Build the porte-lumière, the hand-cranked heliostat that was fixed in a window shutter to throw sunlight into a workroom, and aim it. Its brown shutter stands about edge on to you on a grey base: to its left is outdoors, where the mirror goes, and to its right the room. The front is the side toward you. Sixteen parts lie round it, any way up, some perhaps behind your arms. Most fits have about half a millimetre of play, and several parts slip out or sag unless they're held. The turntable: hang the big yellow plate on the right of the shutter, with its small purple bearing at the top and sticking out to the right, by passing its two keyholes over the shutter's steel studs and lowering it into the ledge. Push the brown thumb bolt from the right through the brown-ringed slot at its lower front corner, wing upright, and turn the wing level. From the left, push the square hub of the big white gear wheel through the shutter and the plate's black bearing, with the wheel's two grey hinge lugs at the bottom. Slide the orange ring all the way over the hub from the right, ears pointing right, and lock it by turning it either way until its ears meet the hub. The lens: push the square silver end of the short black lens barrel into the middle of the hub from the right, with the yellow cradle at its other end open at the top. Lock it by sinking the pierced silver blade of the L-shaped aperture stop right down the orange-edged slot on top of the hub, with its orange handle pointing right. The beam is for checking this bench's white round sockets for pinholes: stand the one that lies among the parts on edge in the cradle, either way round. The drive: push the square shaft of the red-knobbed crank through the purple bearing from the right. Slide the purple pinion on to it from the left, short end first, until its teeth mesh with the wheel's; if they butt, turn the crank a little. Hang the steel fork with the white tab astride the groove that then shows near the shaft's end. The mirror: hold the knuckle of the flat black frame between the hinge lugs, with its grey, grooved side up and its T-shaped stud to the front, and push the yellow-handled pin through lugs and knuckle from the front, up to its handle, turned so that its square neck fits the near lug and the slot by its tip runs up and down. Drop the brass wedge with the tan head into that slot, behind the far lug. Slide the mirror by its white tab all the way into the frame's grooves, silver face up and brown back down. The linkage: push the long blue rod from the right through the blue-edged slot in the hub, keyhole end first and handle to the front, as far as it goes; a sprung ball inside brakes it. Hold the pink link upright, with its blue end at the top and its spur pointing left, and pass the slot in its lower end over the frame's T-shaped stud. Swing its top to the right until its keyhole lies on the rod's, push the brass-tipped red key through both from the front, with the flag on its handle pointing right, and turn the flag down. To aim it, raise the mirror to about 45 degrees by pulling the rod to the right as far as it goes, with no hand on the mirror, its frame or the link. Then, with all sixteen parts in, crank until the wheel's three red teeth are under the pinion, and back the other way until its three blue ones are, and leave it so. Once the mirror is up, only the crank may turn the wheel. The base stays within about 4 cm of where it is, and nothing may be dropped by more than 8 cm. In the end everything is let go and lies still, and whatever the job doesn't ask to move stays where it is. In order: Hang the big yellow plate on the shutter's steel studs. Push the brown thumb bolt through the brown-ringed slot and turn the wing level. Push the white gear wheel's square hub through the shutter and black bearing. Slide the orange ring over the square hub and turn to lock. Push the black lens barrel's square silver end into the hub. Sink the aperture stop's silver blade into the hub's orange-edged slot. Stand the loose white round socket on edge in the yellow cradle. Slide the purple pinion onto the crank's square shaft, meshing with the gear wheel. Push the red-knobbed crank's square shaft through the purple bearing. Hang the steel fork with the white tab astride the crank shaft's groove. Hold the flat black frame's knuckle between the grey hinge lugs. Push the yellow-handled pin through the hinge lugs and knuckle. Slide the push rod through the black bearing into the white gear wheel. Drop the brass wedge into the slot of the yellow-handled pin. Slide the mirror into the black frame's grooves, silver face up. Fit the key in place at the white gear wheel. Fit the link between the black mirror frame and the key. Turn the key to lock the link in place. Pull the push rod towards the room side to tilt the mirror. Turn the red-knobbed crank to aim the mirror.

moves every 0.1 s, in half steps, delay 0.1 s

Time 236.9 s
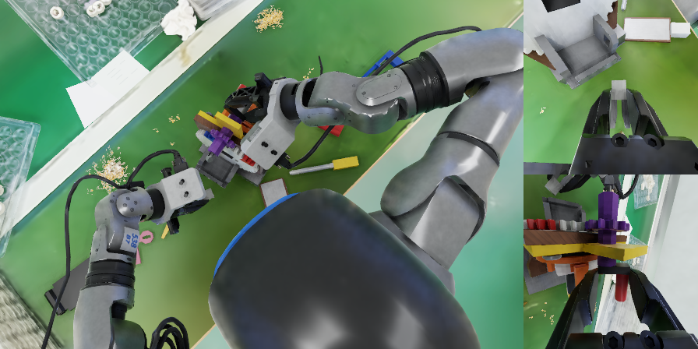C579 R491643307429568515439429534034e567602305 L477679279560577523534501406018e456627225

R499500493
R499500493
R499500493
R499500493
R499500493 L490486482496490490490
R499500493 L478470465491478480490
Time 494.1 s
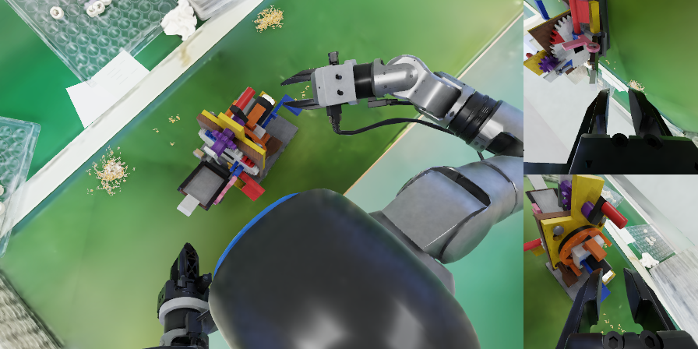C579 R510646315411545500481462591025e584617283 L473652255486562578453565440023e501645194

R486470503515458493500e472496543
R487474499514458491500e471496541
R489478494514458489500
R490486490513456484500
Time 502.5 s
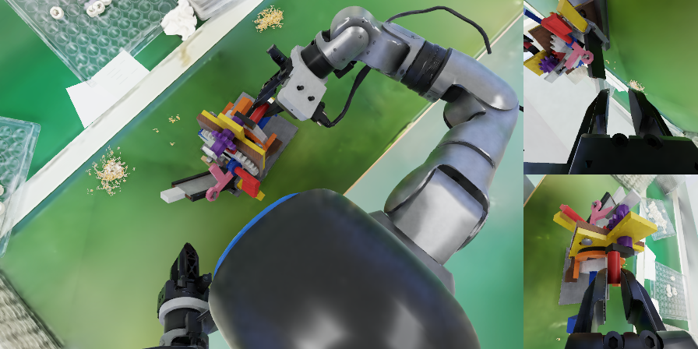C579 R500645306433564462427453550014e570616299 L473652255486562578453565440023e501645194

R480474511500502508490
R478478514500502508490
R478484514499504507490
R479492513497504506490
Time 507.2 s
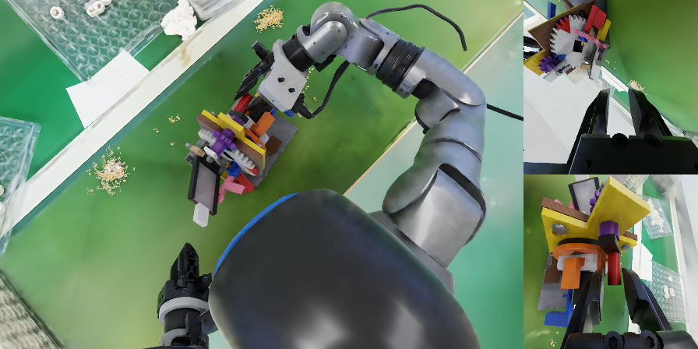C579 R494648311432562462428452550021e563620302 L473652255486562578453565440023e501645194

R524470515
R533458521
R538454524
R541450526500500506530
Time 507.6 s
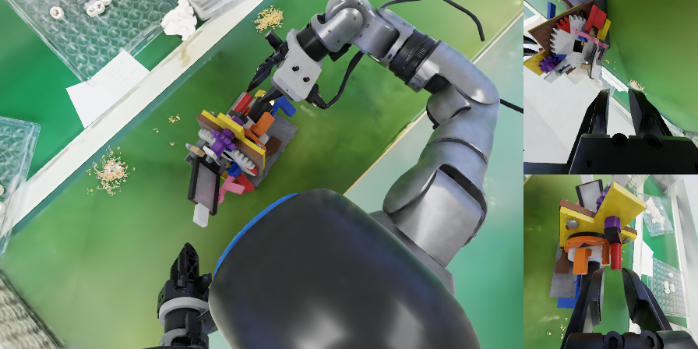C579 R500645313433563462427453550021e566617302 L473652255486562578453565440023e501645194

R541448526501500507530
R533456524501500507536
R521468518501500507522e510470504
R514476514500500506511e507472504
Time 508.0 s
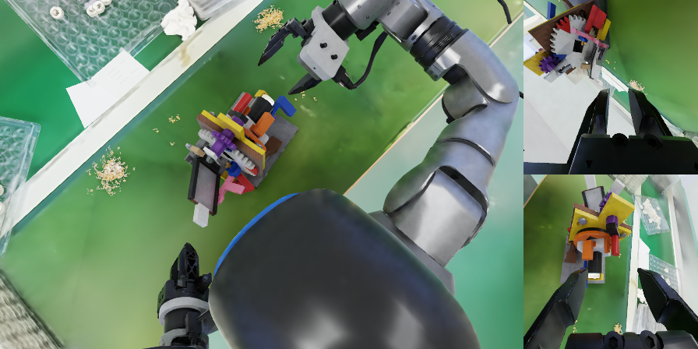C579 R507638317432562462428452550064e569613302 L473652255486562578453565440023e501645194

R513486510
R509490506
R511488508
R511488508
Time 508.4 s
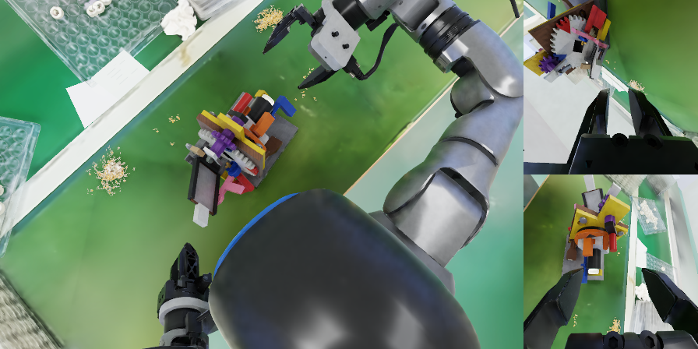C579 R509636319431562461428452551070e570609302 L473652255486562578453565440023e501645194

R509488508e503478503
R504490507e503480503
R500496503
hold
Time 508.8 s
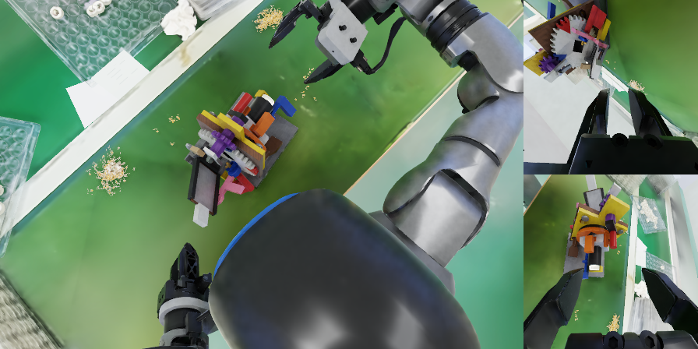C579 R511635320432562462428452550070e570607302 L473652255486562578453565440023e501645194

R496498501
R496496501
hold
hold
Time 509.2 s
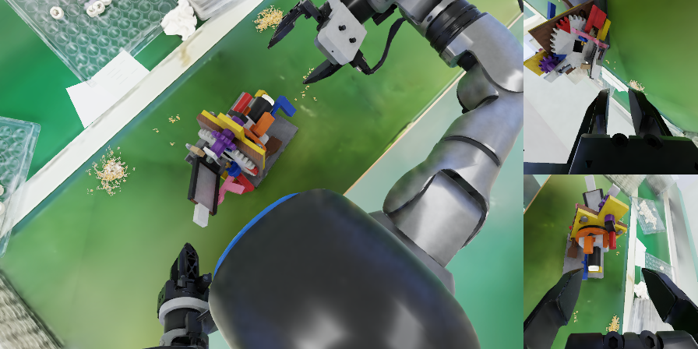C579 R511635320431561462429452551070e570607302 L473652255486562578453565440023e501645194

hold
hold
hold
hold
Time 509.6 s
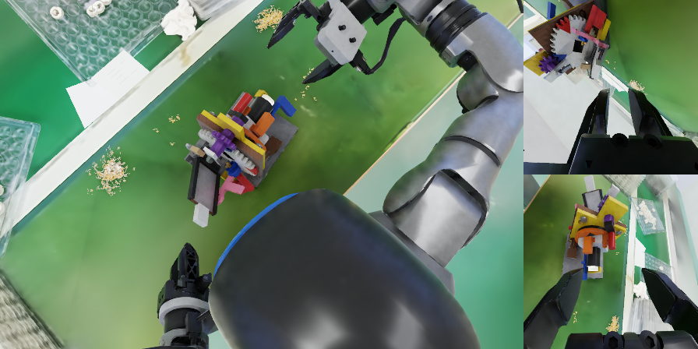C579 R511634320431561462429451551070e570607302 L473652255486562578453565440023e501645194

hold
hold
hold
hold
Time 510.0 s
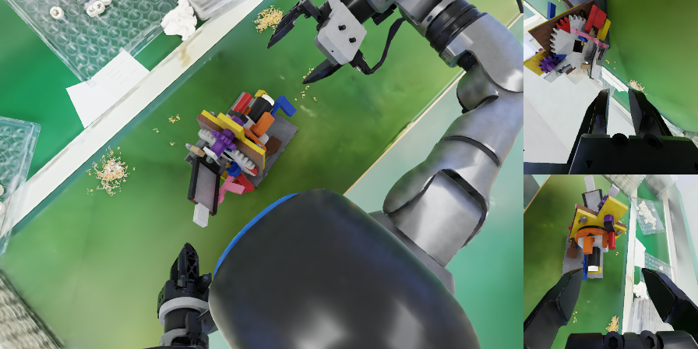C579 R511634320431561462429451551070e570607302 L473652255486562578453565440023e501645194

hold
hold
hold
hold
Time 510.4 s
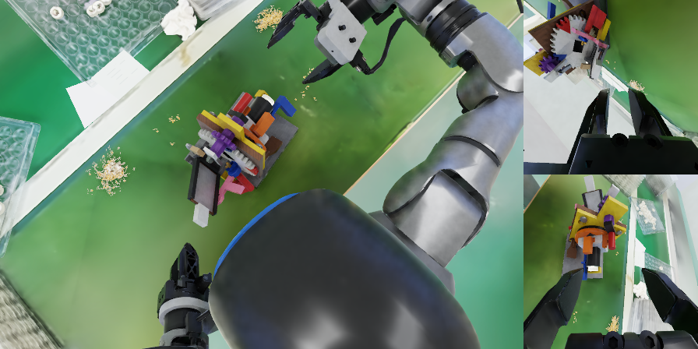C579 R511634320431561462429451551070e570607302 L473652255486562578453565440023e501645194

done
